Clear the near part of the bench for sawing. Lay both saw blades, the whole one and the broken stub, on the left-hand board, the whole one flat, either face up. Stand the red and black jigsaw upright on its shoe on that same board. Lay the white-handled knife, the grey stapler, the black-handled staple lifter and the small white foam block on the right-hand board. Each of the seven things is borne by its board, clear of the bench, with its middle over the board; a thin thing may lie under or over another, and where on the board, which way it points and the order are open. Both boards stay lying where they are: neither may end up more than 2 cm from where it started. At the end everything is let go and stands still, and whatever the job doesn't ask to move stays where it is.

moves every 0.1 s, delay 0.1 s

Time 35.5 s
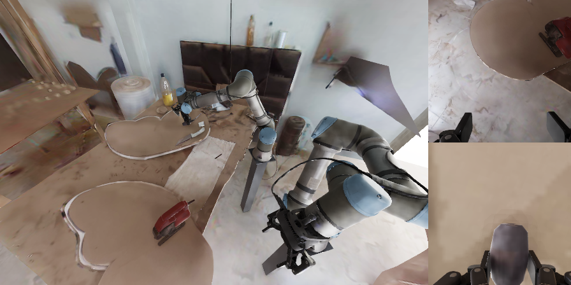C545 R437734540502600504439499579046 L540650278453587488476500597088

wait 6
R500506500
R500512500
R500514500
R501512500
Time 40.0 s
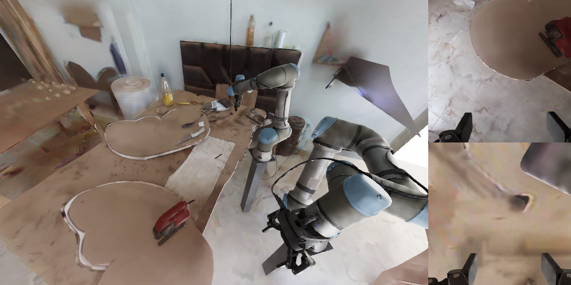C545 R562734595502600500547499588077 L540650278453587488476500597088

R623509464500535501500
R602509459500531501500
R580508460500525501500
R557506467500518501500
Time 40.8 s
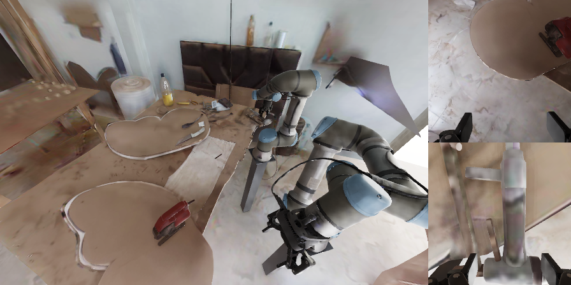C545 R617738575500600500587500550077 L540650278453587488476500597088

hold
hold
R498504503500498500500
R496507506500496500500
R494510508500495500500
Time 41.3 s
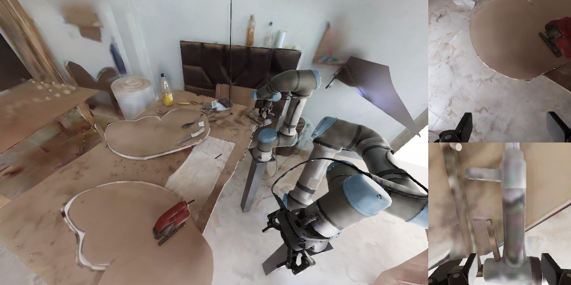C545 R617739576500600500586500551077 L540650278453587488476500597088

R494511508500496500500
R495512507500497500500
R497513506500497500500
R498514503
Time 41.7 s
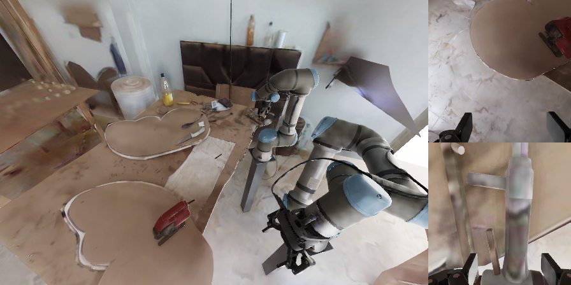C545 R615743578500600500584500555077 L540650278453587488476500597088

R499515501
R499515499
R500515500
R500513500
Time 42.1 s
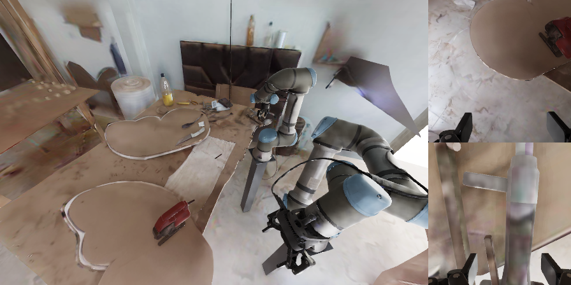C545 R615748579500600500583500556077 L540650278453587488476500597088

R500512500
R500508499
R500506499
R500503499500500500460
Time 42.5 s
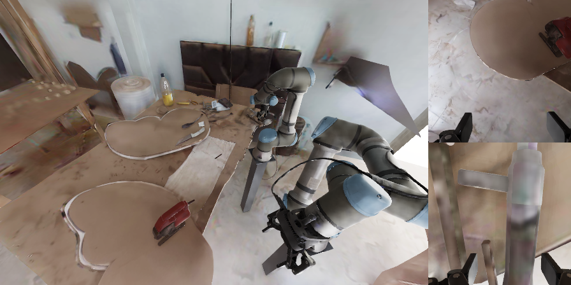C545 R615751579500600500583500556077 L540650278453587488476500597088

R500501499500500500460
R500500499500500500460
R500500499500500500460
R500500499500500500460
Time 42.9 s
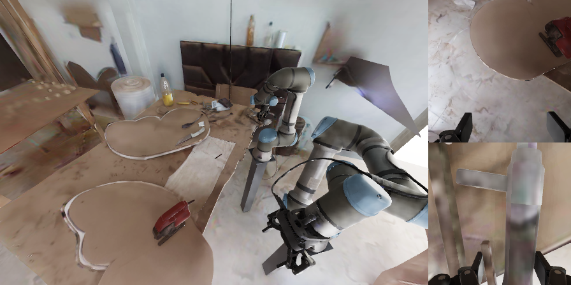C545 R615752579500600500583500556062 L540650278453587488476500597088

R500500499500500500460
R500496500
R500492500
R499483501
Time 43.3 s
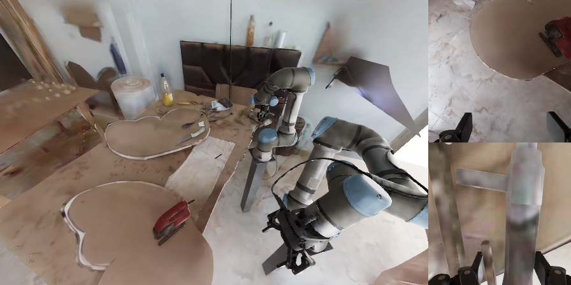C545 R615752579500600500583500556062 L540650278453587488476500597088

R499477502
R493472502
R487471502
R483474502
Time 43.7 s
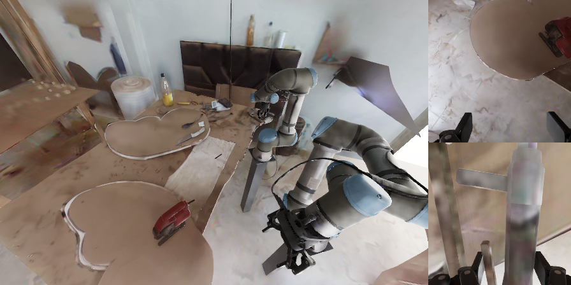C545 R614744578500600499583500556062 L540650278453587488476500597088

R483480502
R490489502
R495494502
R500498502
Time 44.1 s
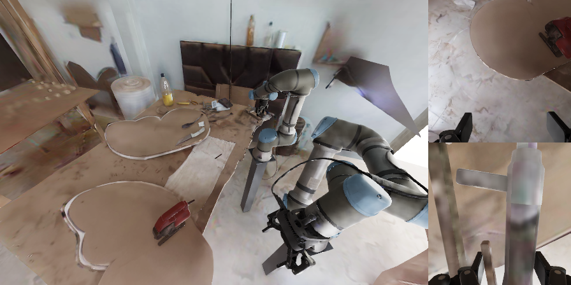C545 R609738578500600499583500556062 L540650278453587488476500597088

R500498502
R500499502
R500499502
R500499501
hold
R495498505500498500490
R483496516500493500490
R463492532500486500490
R441490546500479499490
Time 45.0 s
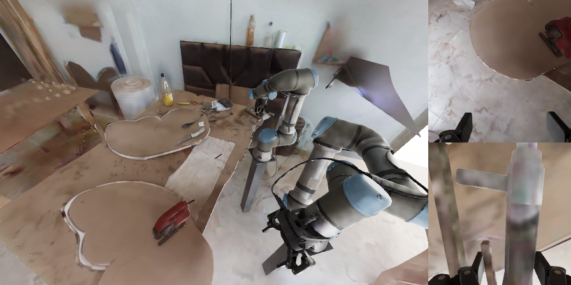C545 R607737580500600500582500558062 L540650278453587488476500597088

R418488556500472499490
R395487560500466499490
R373487558500461499490
R353488549500458499490
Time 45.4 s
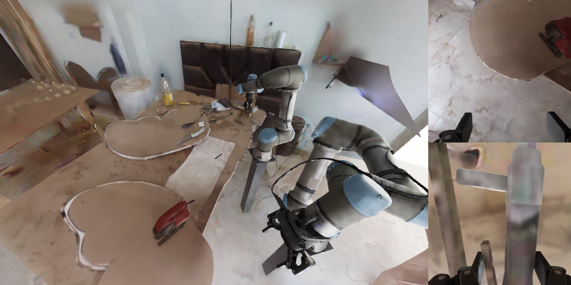C545 R575732602501600501554499584062 L540650278453587488476500597088

R400494527499473499490
R392496516499472499490
R374498505499467498490
R382497505500470499490
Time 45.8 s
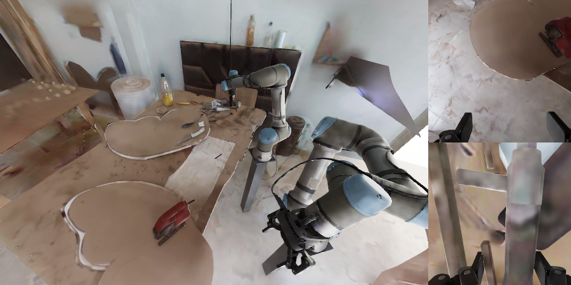C545 R533729613502600501517499599062 L540650278453587488476500597088

R383500490500470499490
R375502476500468498490
R383500478500470499490
R394504466500473498490
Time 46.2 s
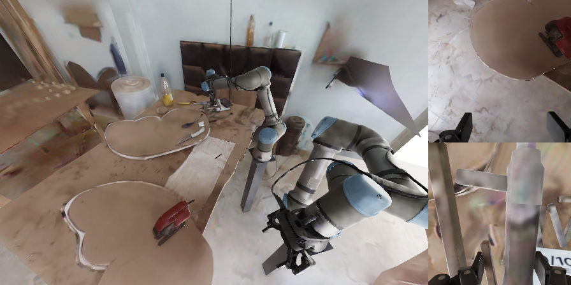C545 R486728609502600502475498597062 L540650278453587488476500597088

R393505455500471498490
R401504458500474500490
R417506454499477499490
R424507450499479499490
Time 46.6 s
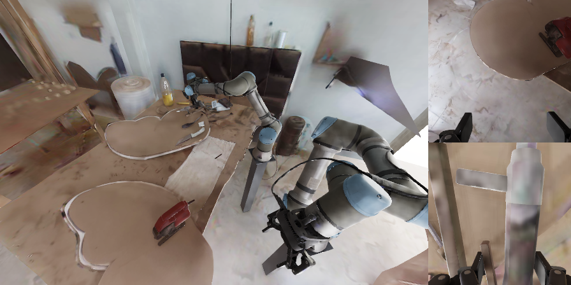C545 R452729596502600503447499585062 L540650278453587488476500597088

R403506435500473499490
R432508447500479498490
R460505466500487499490
R483503484500495499490
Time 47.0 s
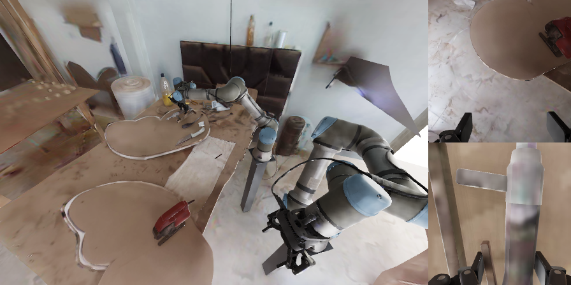C545 R424730577503600503425500567062 L540650278453587488476500597088

R496502495
R499502499
R500502499
R500502499
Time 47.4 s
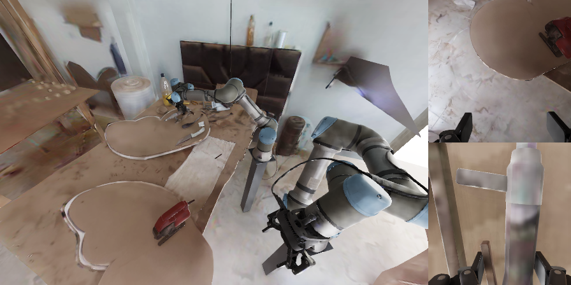C545 R421731574503600504424500565062 L540650278453587488476500597088

hold
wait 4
R500506500
R500512500
R500516500
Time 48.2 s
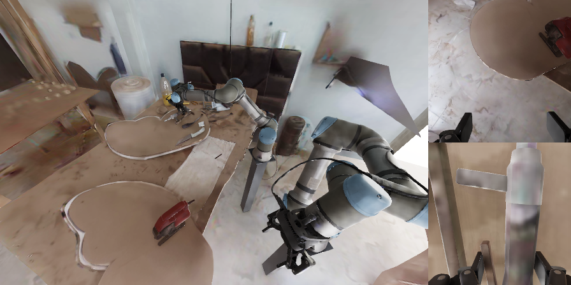C545 R421732574503600504424500565062 L540650278453587488476500597088

R500516500
R500514500
R500512500
R500508500
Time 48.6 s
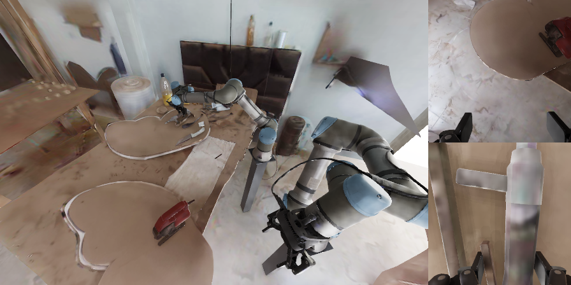C545 R421737574503600504424500565062 L540650278453587488476500597088

R501507500
R501504500500500500516
R501503500500500500516
R501502500500500500516
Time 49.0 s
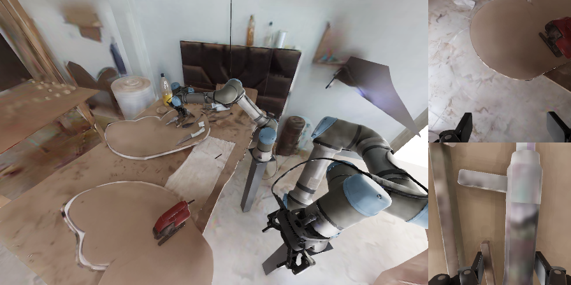C545 R421739574503600504424500565064 L540650278453587488476500597088

R500501501500500500510
R500496501
R500491501
R501483500
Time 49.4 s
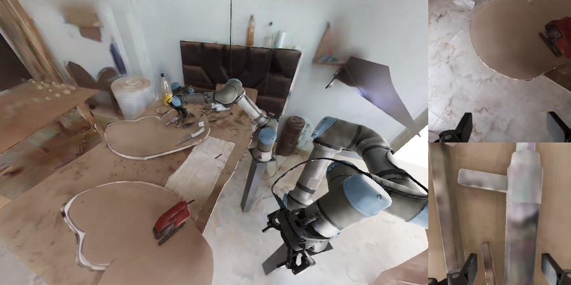C545 R421739574503600504424500565077 L540650278453587488476500597088

R500475500
R500465501500500500510
R500460501500500500510
R500457501500500501510
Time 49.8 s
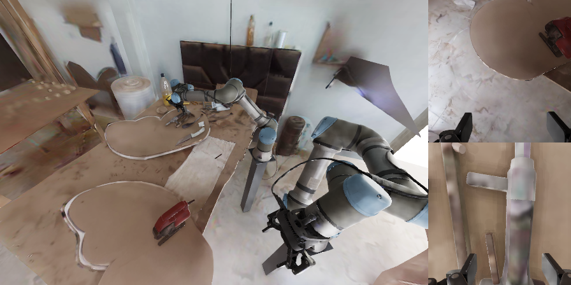C545 R421730574504600503424501565083 L540650278453587488476500597088

R500459501
R500465501
R500471500
R501483500
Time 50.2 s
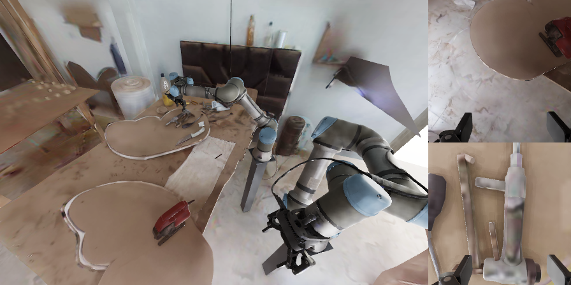C545 R421718574503600504424500565087 L540650278453587488476500597088

R501491500
R500497500
R500498500
hold
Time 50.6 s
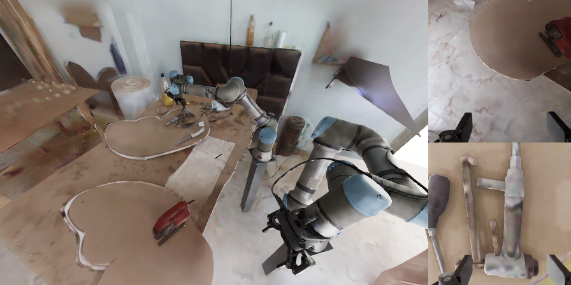C545 R421714574503600504424500565087 L540650278453587488476500597088

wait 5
L498500501500501500500
L493501502499504499500
L484502505499510498500
L475503509498515496500
L466504514497521495500
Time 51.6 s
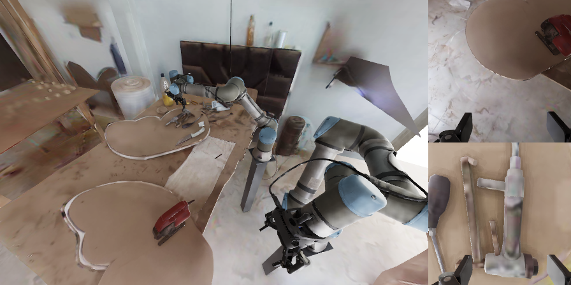C545 R421714574503600504424500565087 L536651279453588491483501599088

L457507520496525495500
L448511526495529494500
L440517536495533494500
L434522547494536493500
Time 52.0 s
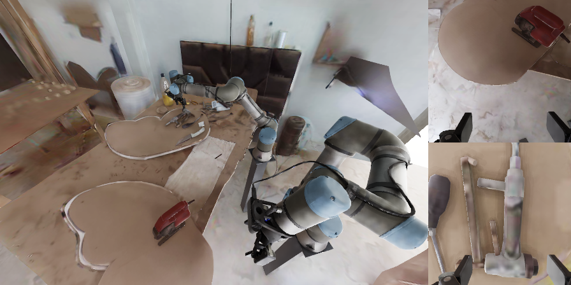C545 R421714574503600504424500565087 L521654287458591501515506599088

L430529560493539494500
L429535574492541494500
L430543590492544494500
L435550605492545494500
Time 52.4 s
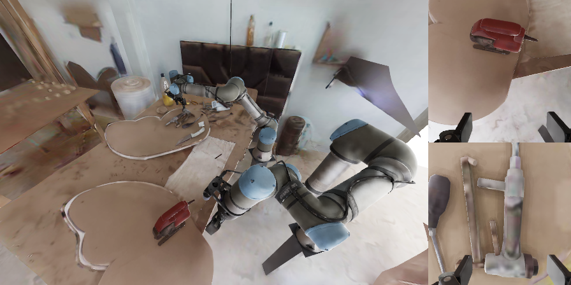C545 R421714574503600504424500565087 L496665310469594511561511579088

L442558620491546494500
L454565632491546495500
L474544588494530497500
L485547593495530497500
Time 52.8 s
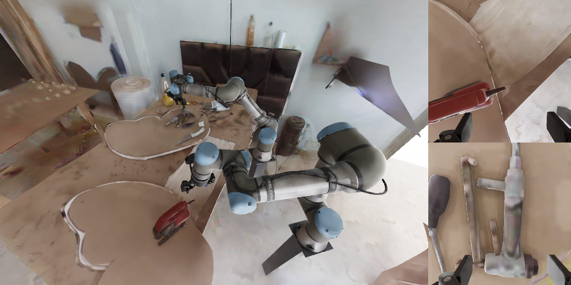C545 R421714574503600504424500565087 L476685351483597514594511533088

L493554606494533497500
L495549597494529498500
L505551595494528498500
L516557603494530499500
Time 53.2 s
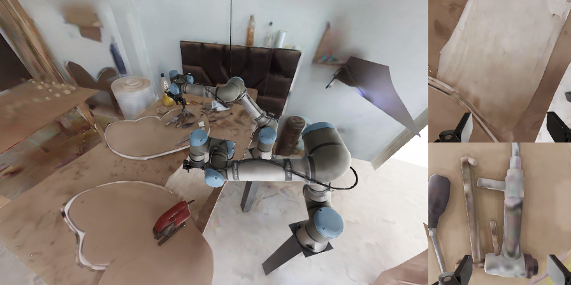C545 R421714574503600504424500565087 L473702383491599513600509499088

L516552594495527498500
L524551586495525499500
L532553589495526499500
L550573617494535499500
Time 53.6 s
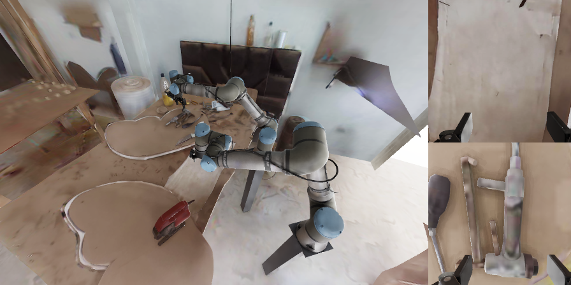C545 R421714574503600504424500565087 L480721417496600508593506465088

L553566599494531499500
L551559582495526499500
L545548565496521499500
L536536547497515499500
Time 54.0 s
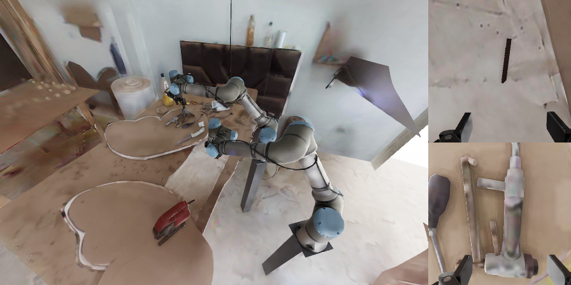C545 R421714574503600504424500565087 L498744452500600502574502433088

L523522528498510500500
L510510512499504500500
L502503503
hold
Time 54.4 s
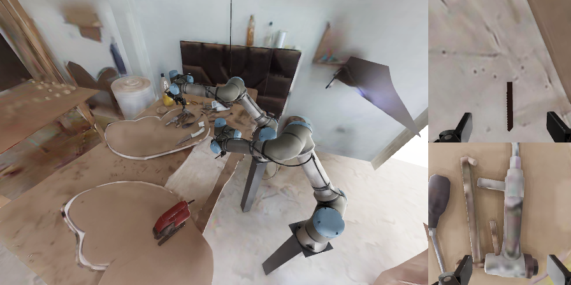C545 R421714574503600504424500565087 L506751462500600500566500425088

hold
hold
L500502499500500500460
L500504499500500500460
L500505498500500500460
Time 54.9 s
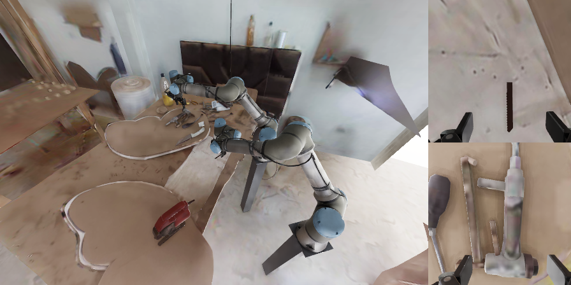C545 R421714574503600504424500565087 L506751462500600500566500425078

L500505498500500500460
L501505498500500500467
L500505499500500500478
L500505499500500500493
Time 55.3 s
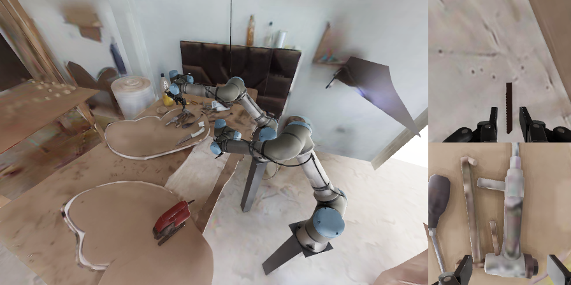C545 R421714574503600504424500565087 L506753462500600500566500425026

L500504499
L500503499
L501504499
L500503499
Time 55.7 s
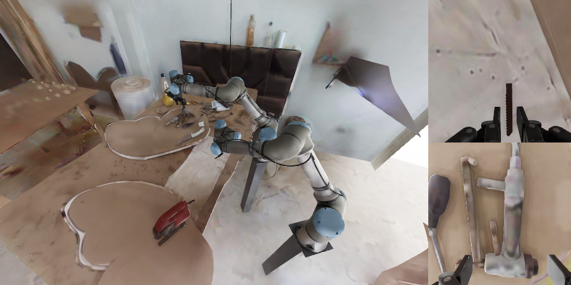C545 R421714574503600504424500565087 L506754461500600500566500425022

L500503499
L500503500
L500504500
L500504500
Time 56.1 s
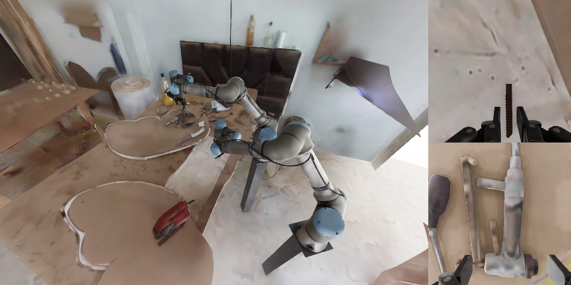C545 R421714574503600504424500565087 L506755461500600500566500425022

L500503500
L501504499
L501504499
L501503499
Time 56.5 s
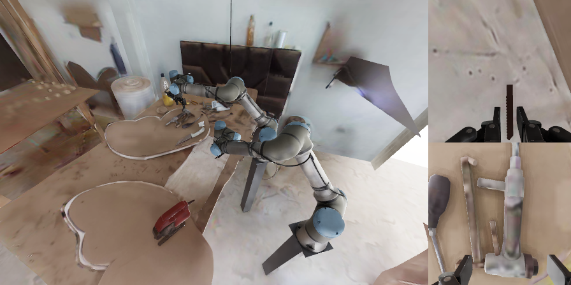C545 R421714574503600504424500565087 L506756461500600500566500425022

hold
hold
hold
L500501500500500500485
L500501500500500500485
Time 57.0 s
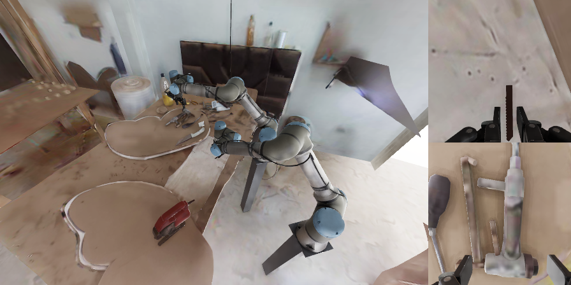C545 R421714574503600504424500565087 L506756461500600500566500425022

L500501500500500500486
L501499499
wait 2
L500496500
L500493500
L500487500
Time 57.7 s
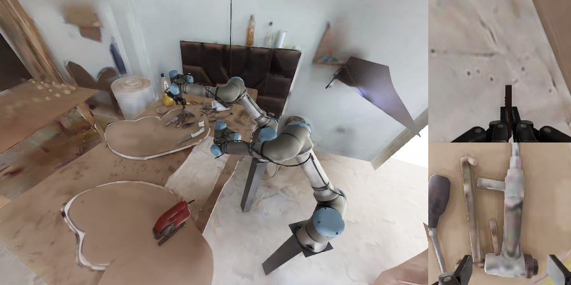C545 R421714574503600504424500565087 L506756461500600500566500425008

L499482501
L496479498
L494479495
L494485495
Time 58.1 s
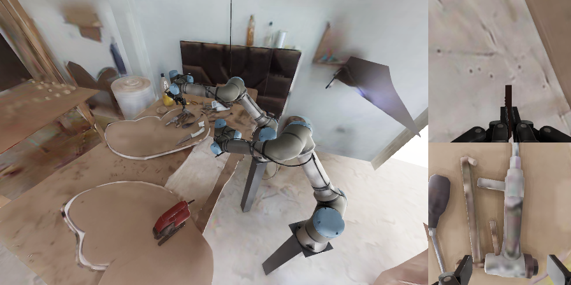C545 R421714574503600504424500565087 L506752461500600500566500425008

L497491498
L498496501
L499497501
L499497501
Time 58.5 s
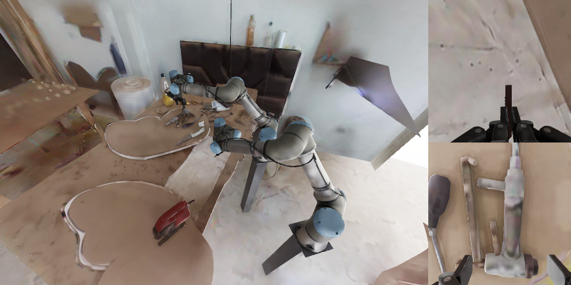C545 R421714574503600504424500565087 L505749460500600500566500425008

L499498500
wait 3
L490499495500497500500
L464497481500488500500
L428495458499476500500
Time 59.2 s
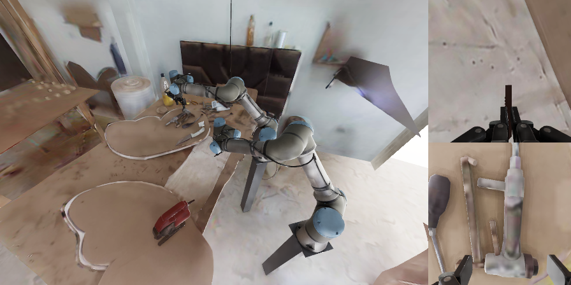C545 R421714574503600504424500565087 L502747459500600500567500426008

L396495431499463500500
L375494403499455501500
L415497429499468501500
L415497414499466500500
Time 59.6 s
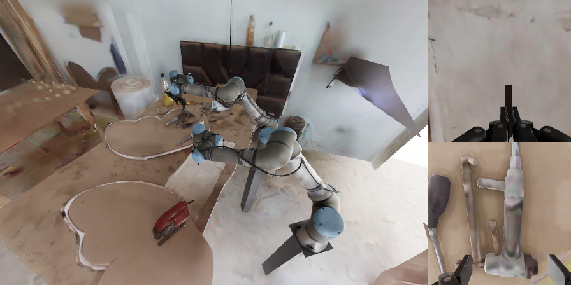C545 R421714574503600504424500565087 L467745434499600499592501462008

L411496393499460500500
L419496402500465501500
L432497397499466501500
L439497389499465500500
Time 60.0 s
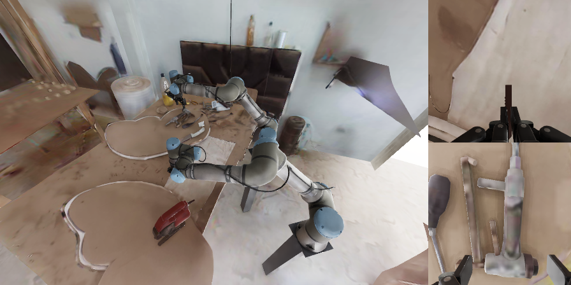C545 R421714574503600504424500565087 L440742402498600498600502502008

L445495401499468500500
L462499413499474500500
L473499426499478500500
L472499423499478501500
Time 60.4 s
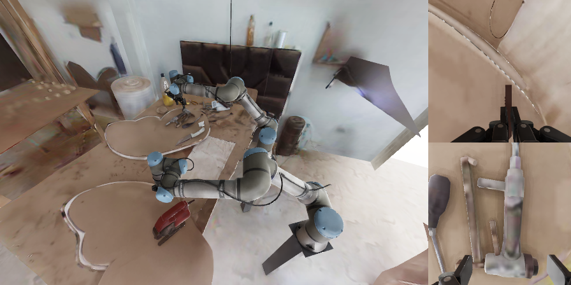C545 R421714574503600504424500565087 L421740367499600497592502539008

L489502465500490500500
L498503492
L500503499
L500503500
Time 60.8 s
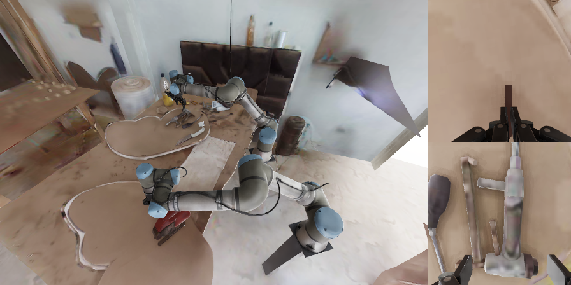C545 R421714574503600504424500565087 L417740353499600496586503551008

L500503500
L501502500
hold
hold
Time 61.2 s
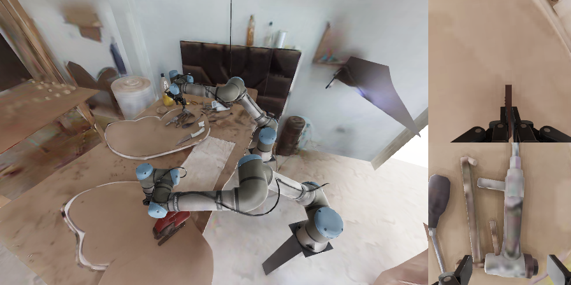C545 R421714574503600504424500565087 L417741353499600496586503551008

L500504500
L500509500
L500511500
L500511500
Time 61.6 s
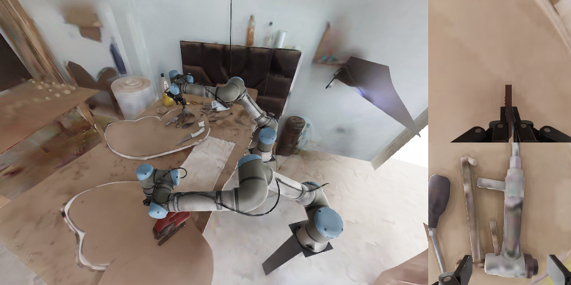C545 R421714574503600504424500565087 L417742353499600496586503551008

L500510500
L500507500
L501506500
L501504500
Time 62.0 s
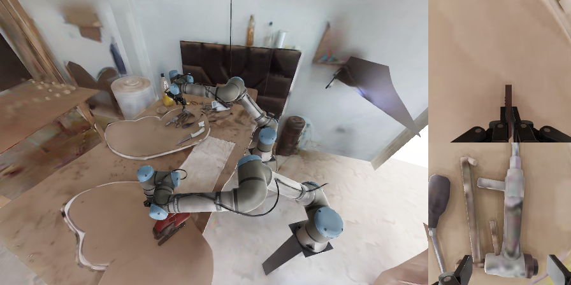C545 R421714574503600504424500565087 L416745353499600496586503551008

L500504500500500500515
L500501500500500500515
L500501500500500500513
hold
